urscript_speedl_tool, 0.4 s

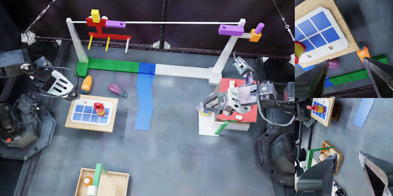R 170 596 269, -75 64 16, 66 71 23, 32. L -238 692 357, 22 97 7, -83 15 53, 52. Camera 838, 2 90 44, 100 -2 0

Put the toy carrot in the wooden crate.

speedl(in_tool([0.000, 0.000, 0.000, 0.00, 0.00, 0.00]), a=5) # right
rq_move(127) # right
speedl(in_tool([-0.134, 0.098, 0.050, -0.12, 0.08, -0.65]), a=5) # left
rq_move(29) # left
